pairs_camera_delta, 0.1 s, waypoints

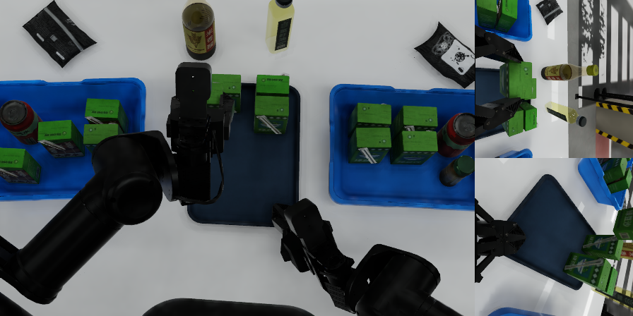R 77 100 1177, -38 -39 84, 85 -51 15, 0. L -56 -105 1051, 3 -48 88, 100 4 -2, 56. Camera 1176, 0 -28 -96

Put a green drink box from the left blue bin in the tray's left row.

R: position x=+2 y=+9 z=+6 rotation rx=-1.2 ry=+0.5 rz=-0.3 | L: position x=+29 y=+4 z=+102 rotation rx=+0.3 ry=-0.3 rz=-1.5 grip=-12
